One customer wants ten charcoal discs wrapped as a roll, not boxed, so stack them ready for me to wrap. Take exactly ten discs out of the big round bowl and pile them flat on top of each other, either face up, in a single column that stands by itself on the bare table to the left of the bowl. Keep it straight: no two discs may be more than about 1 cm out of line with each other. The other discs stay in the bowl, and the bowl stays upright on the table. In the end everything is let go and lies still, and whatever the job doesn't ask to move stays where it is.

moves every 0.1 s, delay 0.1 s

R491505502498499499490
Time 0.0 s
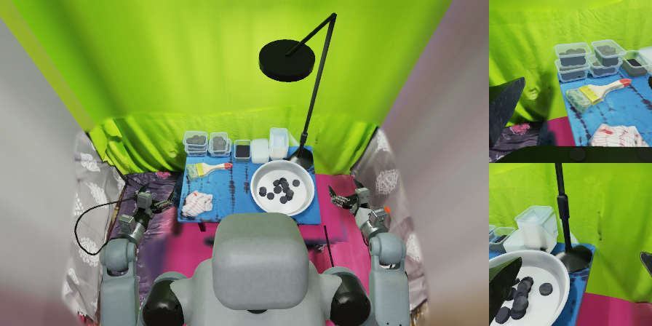C557 R586744386481527594598500520102e599754230 L422742382525527593596503473101e411756228

R483511504496498497489
R473515506492494494482e536481511
R469518507489492492487e552473520
R475515504491493493492
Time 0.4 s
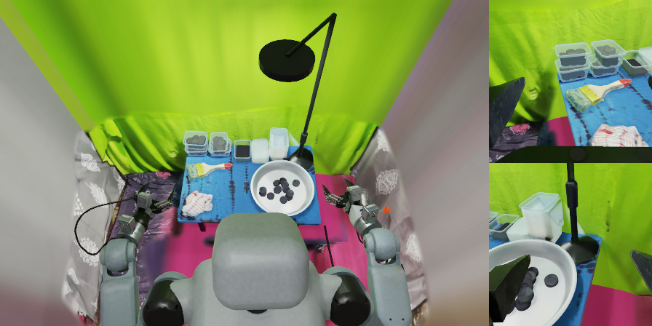C557 R578750388478538590596495526083e608749235 L422742382525527593596503473101e411756228

R475516504491494494487
R472519506488493492489e561450538
R476514505491493493492e555449535
R477517504490493492488
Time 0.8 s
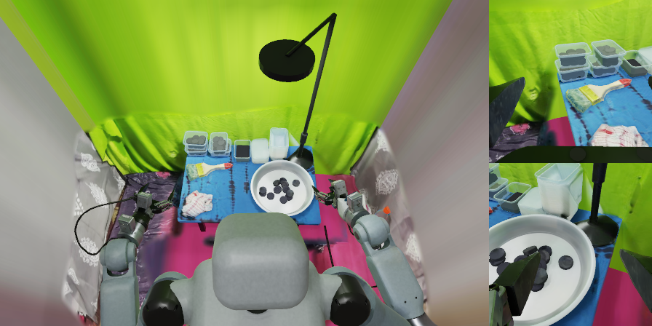C557 R568756390474551582593490535071e627734249 L422742382525527593596503473101e411756228

R474522505488493492489
R480515505491493492492e534445551
R481517504491494492487e529418563
R477521506488493491489
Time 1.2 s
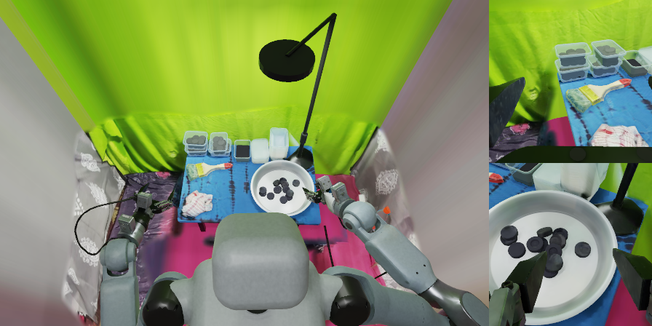C557 R557763391472565571588488545057e640716267 L422742382525527593596503473101e411756228

R486518504491494491493
R476518508489493492500e499488558
R468521510486491490500e494458586
R472521510486491488500e492449586
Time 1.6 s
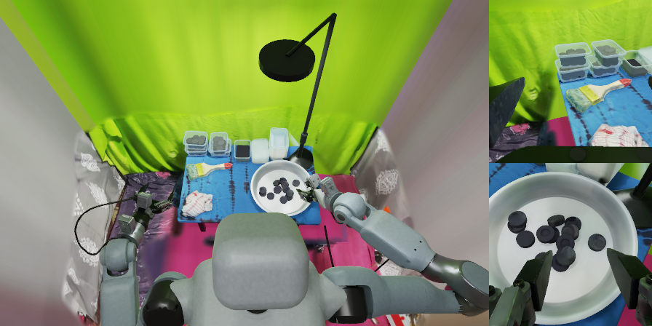C557 R551768392472572564586488550051e642706283 L422742382525527593596503473101e411756228

R473525511484489485500e485432600
R477528511483489481500e477419606
R485528512483489478500e471409606
R498526513485490476500e467405597
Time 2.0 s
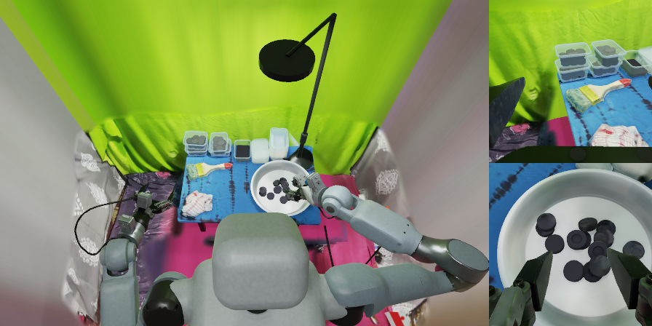C557 R536773391465577553581496559051e639701300 L422742382525527593596503473101e411756228

R512523515488493476500e467407581
R524518517492496478500e469416562
R527511518496499482500e473433541
R519505515499501490500e481458523
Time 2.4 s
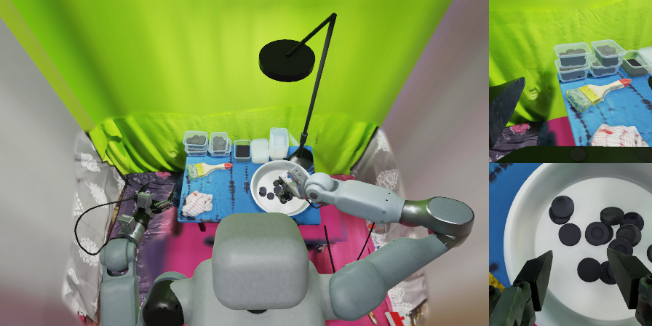C557 R536780394478588542574487566051e631685320 L422742382525527593596503473101e411756228

R504504507499500496500
R497505502
R495504502
R497504502e488481510
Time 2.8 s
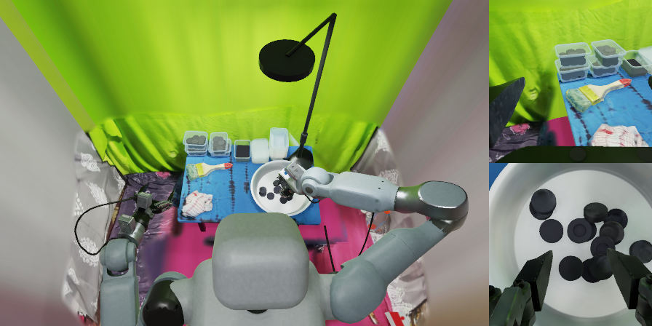C557 R535781396481589541573485566051e626676326 L422742382525527593596503473101e411756228

R499502501e489480508
R503499501
R502500501
hold
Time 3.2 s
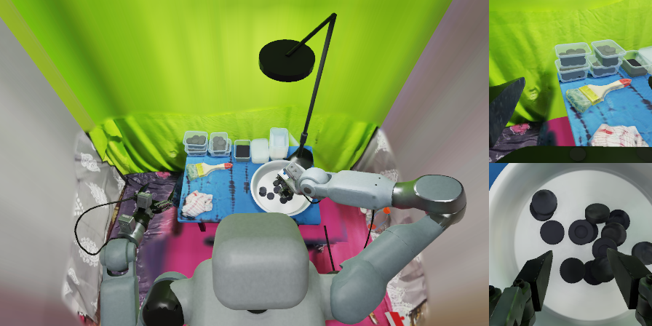C557 R535782396481589541574485566051e624672328 L422742382525527593596503473101e411756228

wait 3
R501506504499500500495
R503512507498499501495
R501522511497500502500
R499529513497501503500e483498520
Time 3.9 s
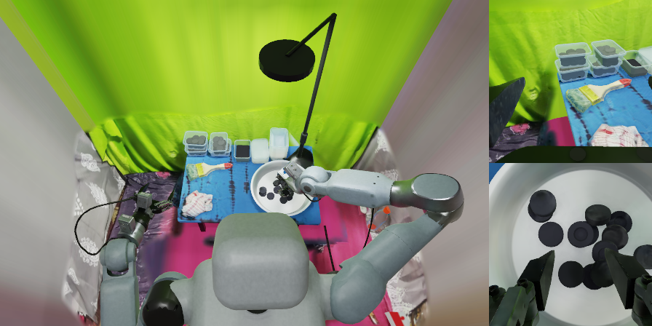C557 R535786399479590539573488567046e621672331 L422742382525527593596503473101e411756228

R496529511497500503500e481497522
R499526509497500501500
R498519507
R498515505
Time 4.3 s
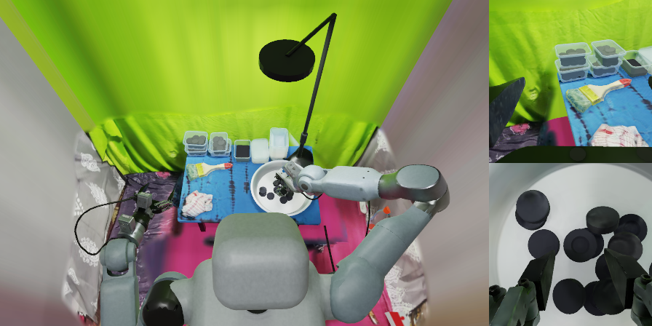C557 R533796402476590536574493567046e616673337 L422742382525527593596503473101e411756228

R497511504
R497510504e490497509
R498506502500500500480e492495506
R501502500500500500480
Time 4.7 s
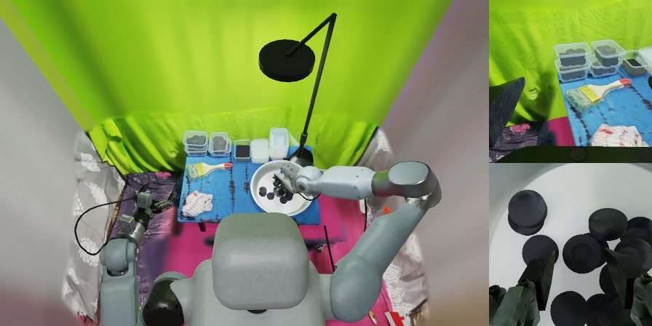C557 R532799403476590536574493567040e613674340 L422742382525527593596503473101e411756228

R501500501500500500486
R501500500500500500493
R501500500500500500493
R501500500500500500493
R500495500
R500490500
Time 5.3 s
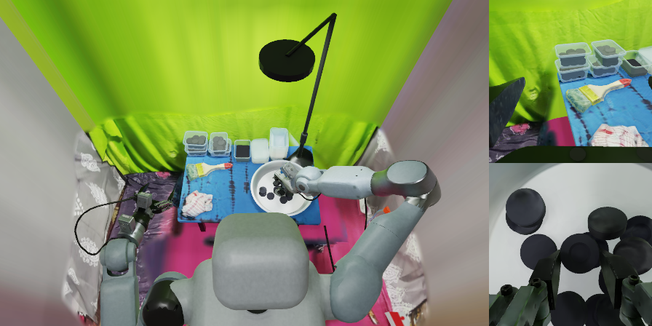C557 R532799404476590536574493567034e613673340 L422742382525527593596503473101e411756228

R500483500
R499478500
R498475500e499480493
R498476500e497478494
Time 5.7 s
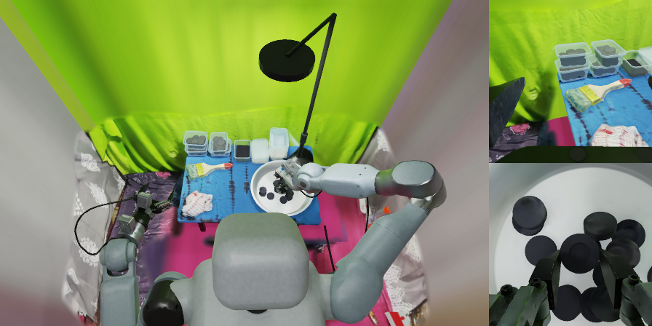C557 R532791404476590535574493567034e614669338 L422742382525527593596503473101e411756228

R499486500
R500496500
R500501498
hold
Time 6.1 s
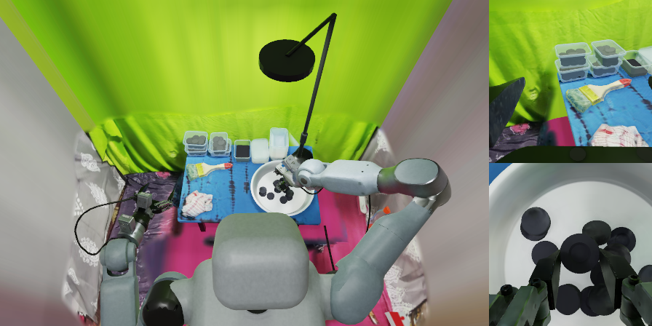C557 R532788404476590536574493567034e612665337 L422742382525527593596503473101e411756228

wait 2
R491497498500498500490
R482493497500496500490
R470489497500491500490
R465489497500487500490e477486513
R470490500500488500490e476485512
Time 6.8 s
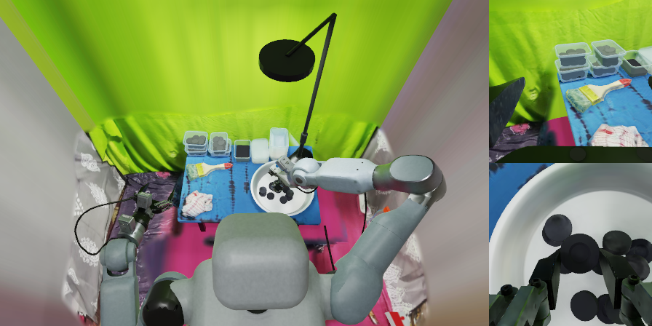C557 R521785401472591532565494575034e608663340 L422742382525527593596503473101e411756228

R472493501500488500490
R469495501500487500490
R469496499500488500490
R468499499500488500490e473493514
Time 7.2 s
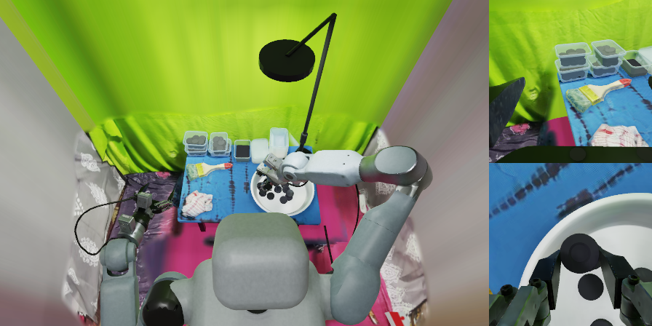C557 R509783400467591526551494586034e598659345 L422742382525527593596503473101e411756228

R466502499500486500490e469495515
R470502500501488500490
R472508501501489500490
R469514498500486500490
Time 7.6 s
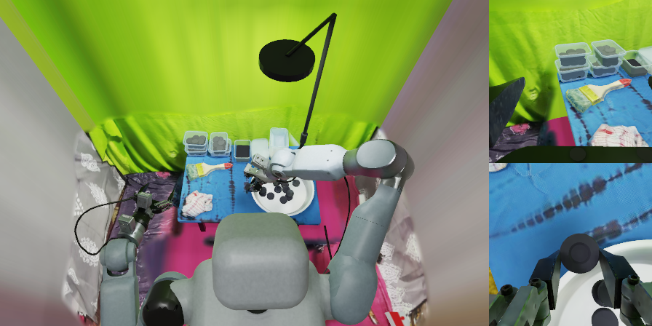C557 R497784398463591519535494594034e588659351 L422742382525527593596503473101e411756228

R471515498499487500490
R480519501500490500490
R486522502500492501490
R490523500499493500490
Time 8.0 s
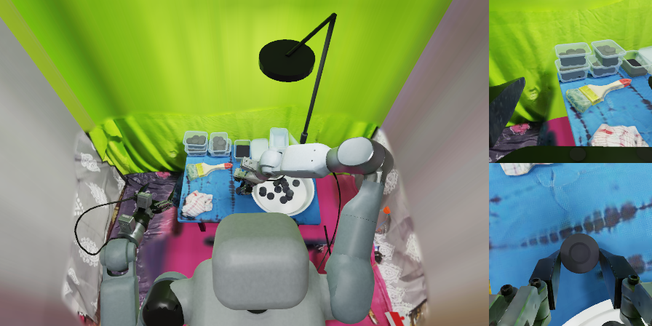C557 R488791396460591512518495598034e579664356 L422742382525527593596503473101e411756228

R493519501500494500490
R494513502501496500490e502519505
R498511501e508520504
R497509500
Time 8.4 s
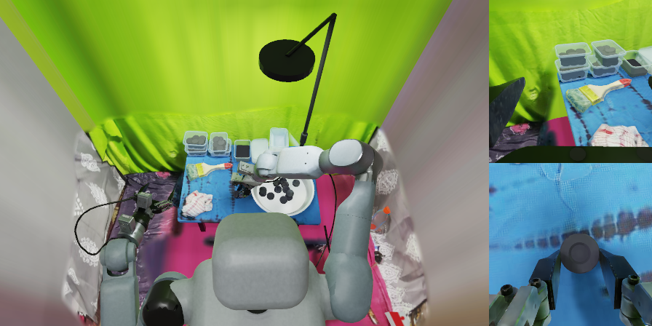C557 R486798396460591510512495599034e577670358 L422742382525527593596503473101e411756228

R498508501
R499508502
R499508502
R500508502e504512502
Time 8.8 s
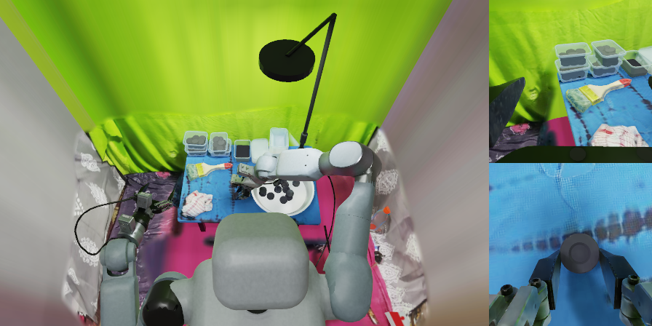C557 R485801396459591509513495599034e578674359 L422742382525527593596503473101e411756228

R500507502e505513501
R499504501500500501515
R499501502500500501515
R500499502500500500512
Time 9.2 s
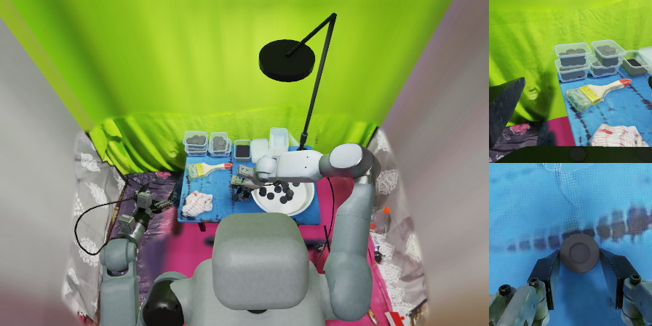C557 R486803396459591509512496599045e579677359 L422742382525527593596503473101e411756228

R499499502
hold
hold
hold
